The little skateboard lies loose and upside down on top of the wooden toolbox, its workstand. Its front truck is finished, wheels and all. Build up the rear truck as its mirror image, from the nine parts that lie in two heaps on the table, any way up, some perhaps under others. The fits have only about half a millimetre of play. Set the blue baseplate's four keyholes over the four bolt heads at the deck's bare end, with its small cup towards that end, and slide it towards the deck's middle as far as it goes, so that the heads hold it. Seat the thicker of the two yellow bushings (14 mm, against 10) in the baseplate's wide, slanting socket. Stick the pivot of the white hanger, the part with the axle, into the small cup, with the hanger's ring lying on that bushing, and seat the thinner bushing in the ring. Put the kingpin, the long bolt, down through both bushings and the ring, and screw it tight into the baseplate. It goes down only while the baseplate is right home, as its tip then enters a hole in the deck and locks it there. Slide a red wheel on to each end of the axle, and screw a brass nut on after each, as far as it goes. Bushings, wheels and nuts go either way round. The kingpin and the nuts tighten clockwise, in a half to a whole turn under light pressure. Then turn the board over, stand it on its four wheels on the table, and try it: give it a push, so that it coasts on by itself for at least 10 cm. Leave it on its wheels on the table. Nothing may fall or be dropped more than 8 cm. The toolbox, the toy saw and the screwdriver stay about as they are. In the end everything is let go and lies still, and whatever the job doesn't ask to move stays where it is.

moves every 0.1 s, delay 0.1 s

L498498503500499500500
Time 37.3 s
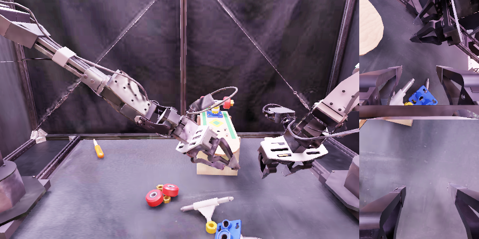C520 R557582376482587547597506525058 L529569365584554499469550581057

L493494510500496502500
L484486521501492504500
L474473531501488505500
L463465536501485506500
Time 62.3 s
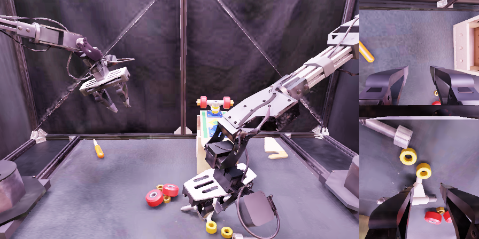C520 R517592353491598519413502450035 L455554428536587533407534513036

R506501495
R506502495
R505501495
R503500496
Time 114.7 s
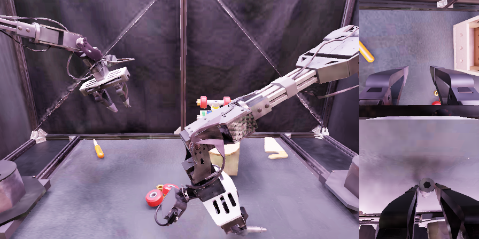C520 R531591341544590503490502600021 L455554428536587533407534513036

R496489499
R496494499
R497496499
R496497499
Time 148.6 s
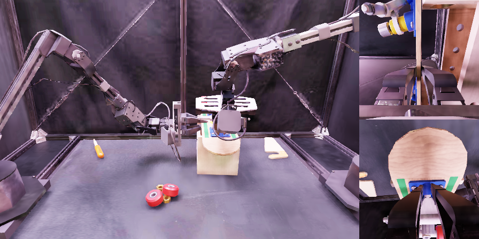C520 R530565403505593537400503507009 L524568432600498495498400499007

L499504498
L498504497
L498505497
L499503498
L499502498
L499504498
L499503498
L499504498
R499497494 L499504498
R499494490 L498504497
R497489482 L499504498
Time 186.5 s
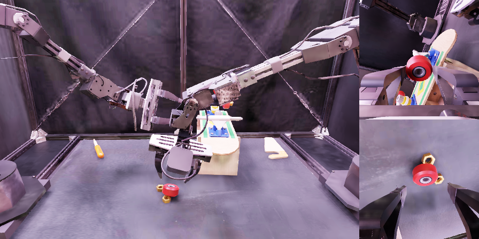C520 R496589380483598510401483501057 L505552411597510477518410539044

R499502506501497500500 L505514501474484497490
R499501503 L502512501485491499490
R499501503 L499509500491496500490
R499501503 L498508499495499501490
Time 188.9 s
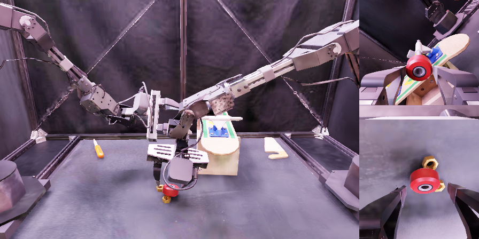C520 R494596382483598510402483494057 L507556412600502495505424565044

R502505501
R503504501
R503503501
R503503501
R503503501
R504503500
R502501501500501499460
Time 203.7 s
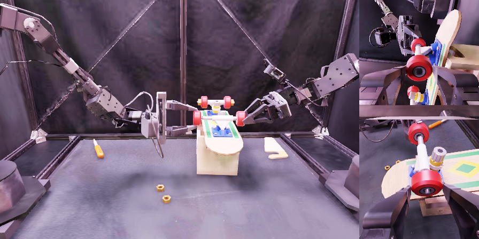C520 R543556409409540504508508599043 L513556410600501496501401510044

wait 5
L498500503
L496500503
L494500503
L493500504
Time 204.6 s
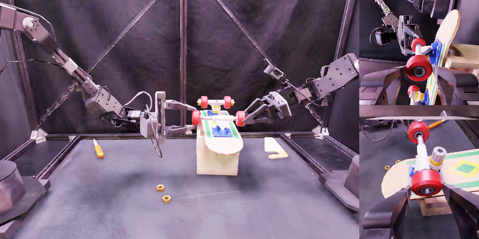C520 R543556409409540504508508599043 L512556411600501496501401510044

L496501502
L498501501
L502502499
L504501499
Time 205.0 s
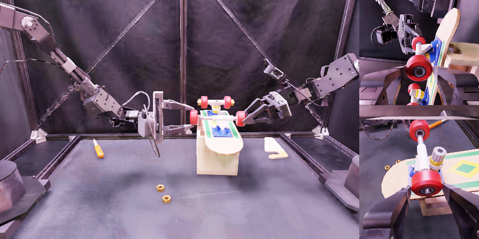C520 R543556409409540504508508599043 L511556411600500497501400510044

L505501498
L506501499
L506501498
L505501499
L504501500
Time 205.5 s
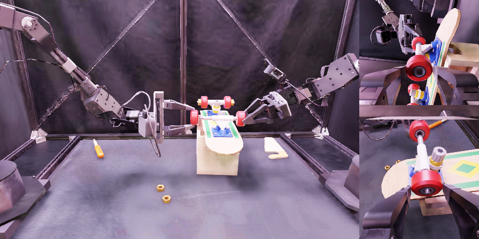C520 R543556409409540504508508599043 L511556411600501497501401510044

L504501500
L504501500
L503502499
L502503499
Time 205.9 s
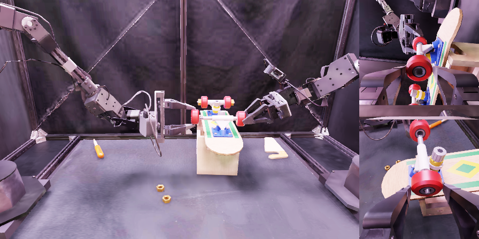C520 R543556409409540504508508599043 L512555411600500497500400510044

L501502499
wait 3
R498499500
R497500499500499499490
R494500500500498500490
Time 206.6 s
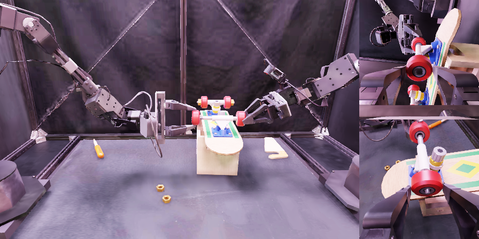C520 R543556409409540504508508599043 L512556411600500497501401510044

R491499500500497500490 L500500500499500499490
R491500500500497500490 L501500500494500500490
R492499500501497500490 L502500500490500500490
R494499500 L504500500483500501490
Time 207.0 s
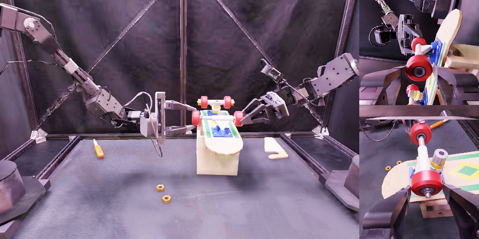C520 R542556409409541502506508599043 L513556411600500497501401514044

R496499500 L505500500479500502490
R497499500 L506499500476500502490
R498499500 L506500499475501503490
R498499500 L506500500476501503490
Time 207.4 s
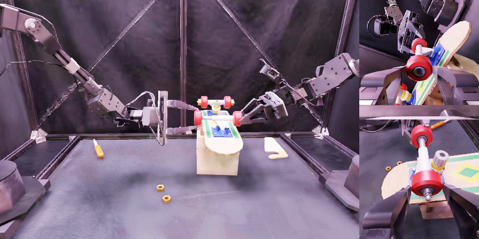C520 R541556409409541502506508600043 L514556411600500497501409541044

R498499499 L506501501478500503490
R498499499 L504501500484500502490
R498499500 L502500501489500501490
L501500501495500500490
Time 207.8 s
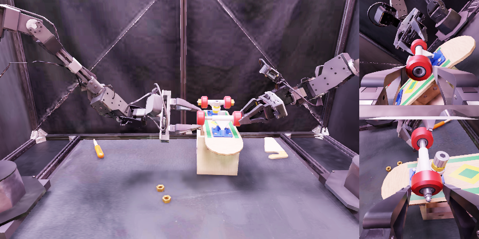C520 R541556409409541501505508600043 L516556410600501496503423563044

hold
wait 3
R499499500 L501500501
R499499500499501500490 L503500500
L506500501
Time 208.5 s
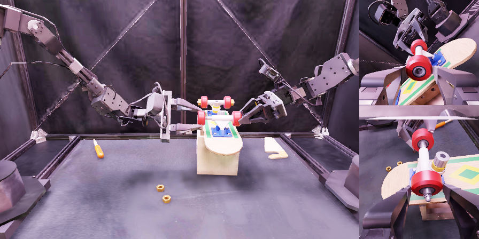C520 R540556409409541501504507600043 L517556410600501496503424565044

L509500500
L510500500
L511499499
L508499500
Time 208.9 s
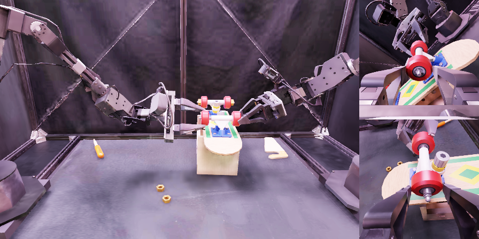C520 R540556409409541501505508600043 L520556410600501496503424565044

L506499500
L503499501
L502499501
hold
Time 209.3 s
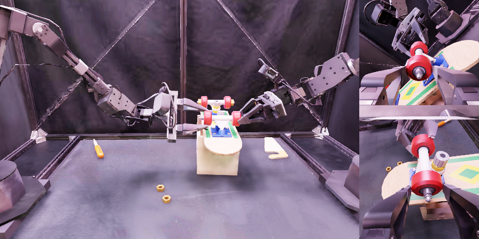C520 R540556409409541501505508600043 L521556410600501496503424565044

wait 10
R500500500500500500514 L501500500500500500514
R500500501500500500512 L500499500501500500512
R500500502500500500510 L500499500501500500510
R501501501 L499498499
R507501501 L496498500
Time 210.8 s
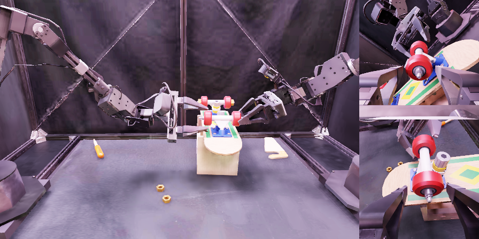C520 R540556408409541501505508600053 L521556410600501496503424565054

R512501502 L494498501
R523501501 L484499503
R533503501 L476499503
R529497500506494499500 L468498504502501500500
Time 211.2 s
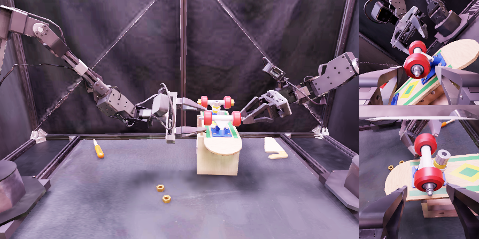C520 R544555408408540500503507600053 L519557410600501495504425566054

R522492498513485498500 L465493502505503500500
R500484494525471497500 L465496497514513504500
R483477493534461497500 L467498494523521508500
R466480487539454496500 L471506489533530512500
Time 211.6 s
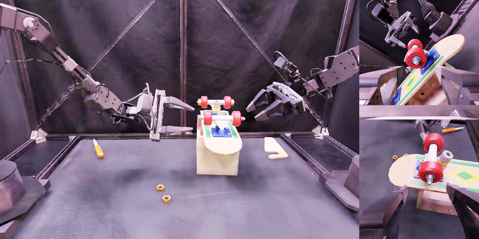C520 R549551406410543488480486597053 L509557410599506486513419557054

R457484483541452496500 L474511484540537513500
R451491480542451496500 L476518478544541514481
R449496478542452497500 L477522476545542515480
R450502477542452497500 L478525476545542515488
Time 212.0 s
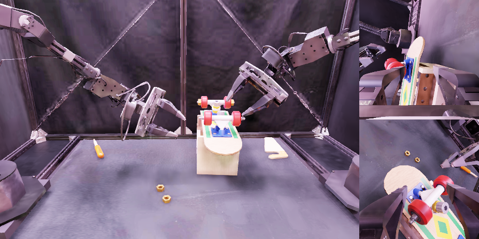C520 R534546399428558463432447550053 L500563404581537455543410504042

R450504476542452497500 L479528474545543515500
R454509477542452497500 L479530476545543515500
R457510477543452497500 L481530478545543514500
R465513481541454497500 L483529481545543513500
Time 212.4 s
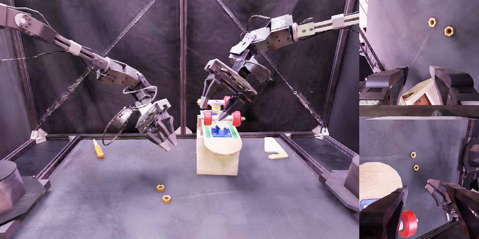C520 R518548390453580463423442473053 L493575395542576451545436438035

R470513484539457498500 L484530484545543513500
R480510491529469499500 L487528488540539512500
R487507497520479500500 L489527491536535511500
R493502503510490501500 L492522497525524508500
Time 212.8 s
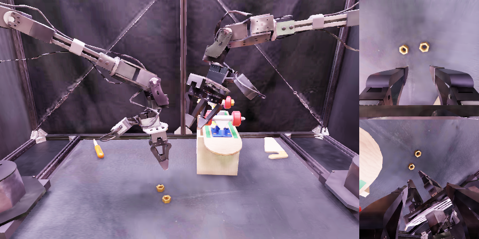C520 R508553383469593480448466422053 L489585389509598483512482402035

R497499505505497501500 L493518500516515506500
R498497505 L493512503508507504500
R498497504 L494507503504504502500
R498496503 L494504502502502501500
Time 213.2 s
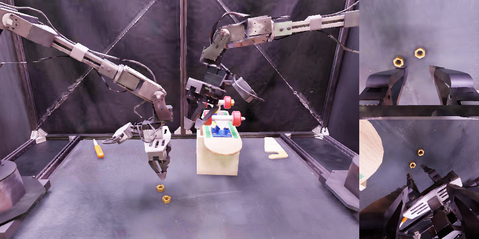C520 R507554383471594483453471417053 L488589388502600500496500400035

R499496504 L495503501
R499496503 L495503500
R499497502 L495503500
R500497502 L496501500
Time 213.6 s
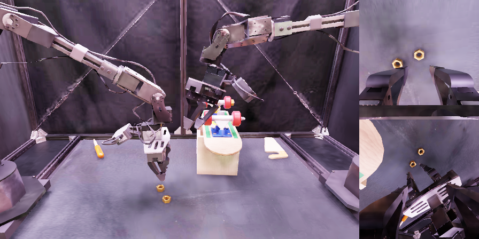C520 R507554384470594484453471417053 L488590388501600500496500400035

R500497501
R500498501
R500498501 L501498500
hold
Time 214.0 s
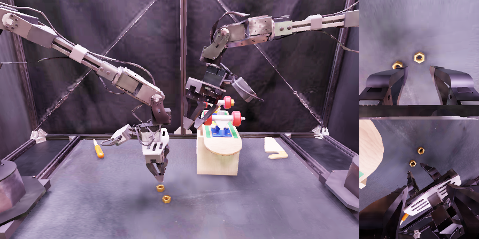C520 R507554384470594484453471417053 L487591388500600501495501400035

L501498500
hold
hold
hold
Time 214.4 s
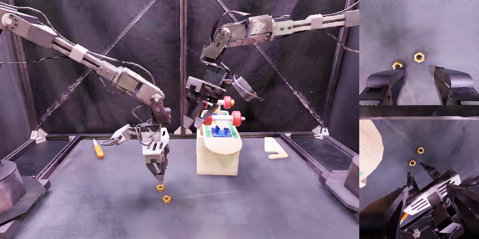C520 R507553384470594484453471417053 L487591388501600501495501400035

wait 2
L500503501500501501500
L499507501500503501500
L498514502500503502500
L497521502501503502500
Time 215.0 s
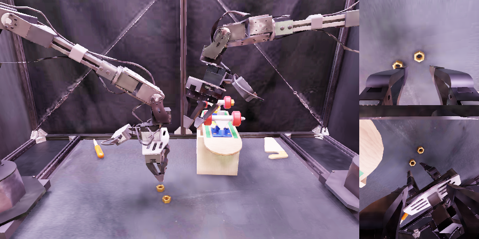C520 R507553384470594484453471417053 L487591388501600501494501400035

L497524503501502503500
L497524503
L497520502
L497517502
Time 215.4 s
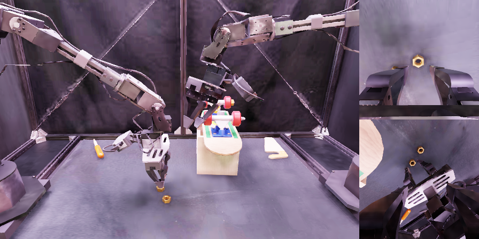C520 R507553384470594484453471417053 L487596389500600502491502400035

L497512502
L497509502
L497507502
L497507502
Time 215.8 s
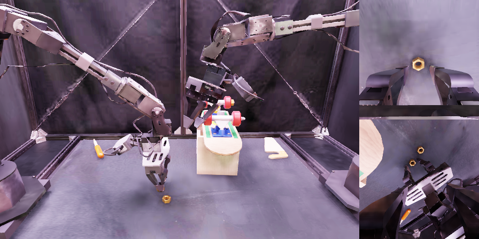C520 R507553384470594484453471417053 L487598389500600502490502400035

L498506501
L497506501
L498504501500500501466
L498503501500500501466
L500501501500500500479
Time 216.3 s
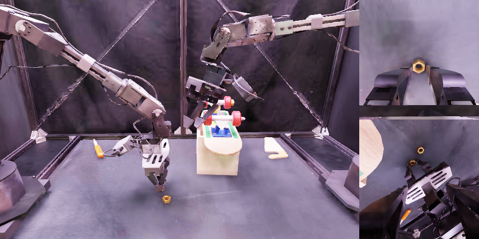C520 R507553384470594484453471417053 L487600389499600502490502401022

L500501501500500500482
L499502501499500500482
L500501501500500500482
L500500501
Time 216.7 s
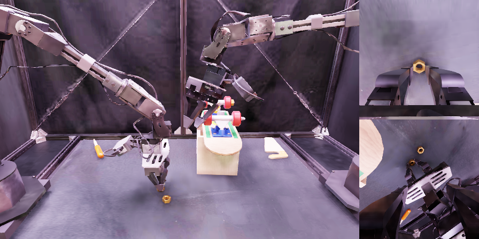C520 R507553384470594484453471417053 L487600389499600502490502401020

hold
L500493501
L500486500
L501476501
L504466501
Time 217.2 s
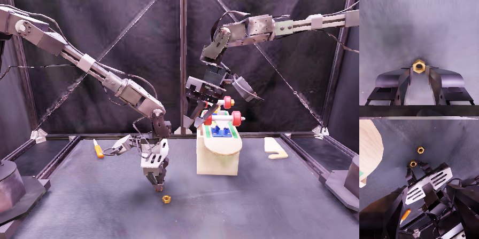C520 R507553384470594484453471417053 L485599388496600501489501401020

L506465501500499497490
L507470501500499496490
L507480500500500496490
L506486501500500497490
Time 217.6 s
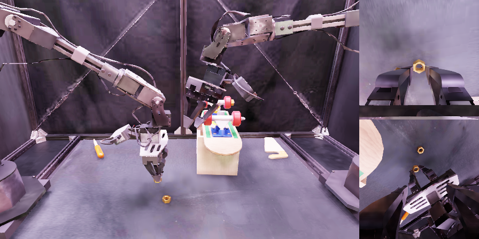C520 R507553384470594484453471417053 L485592389496600501490501401020

L506488501
L507489501500499497490
L507489500501500497490
L506490500501500497490
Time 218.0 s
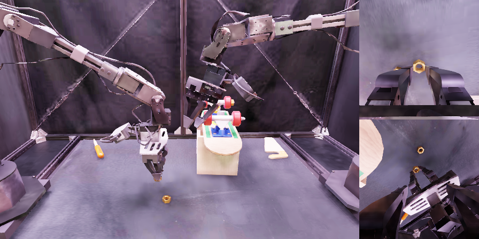C520 R507553384470594484453471417053 L485591389496600501490501401020

L506491500
L503495500
L502497499
L501499499
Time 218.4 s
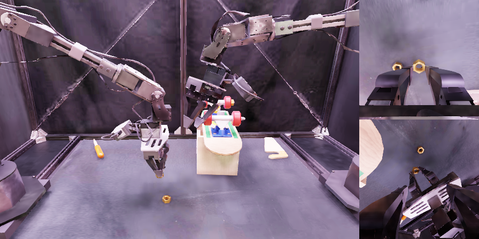C520 R507553384470594484453471417053 L486589389498600502490502401020

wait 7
L501495501495495498490
L502490502490491496490
L505481507478479491490
L507475512468469487490
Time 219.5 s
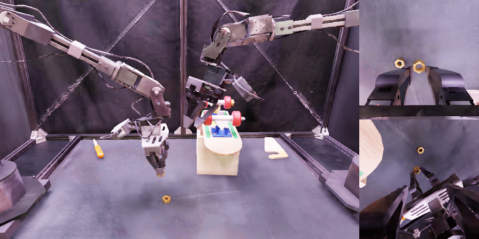C520 R507553384470594484453471417053 L487586388502600494497494400020

R498503499501502498500 L512470518459461483490
R495503497502505497500 L515468521455458481490
R488519493505509494500 L517468522453456481490
R481536486507512491500 L519469521452456481490
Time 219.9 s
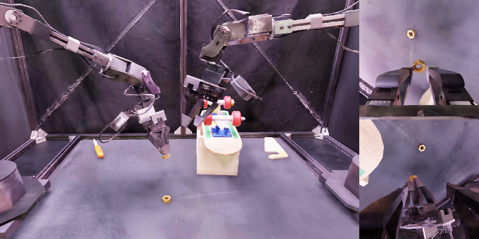C520 R506553384470595488447473420053 L491576395535584459533448421020

R475555483509513490480 L521469522452456481490
R472566482510513490480 L522471524451456481490
R475569485509512491489 L524476524451456481490
R478566486509511492500 L525478523450456481490
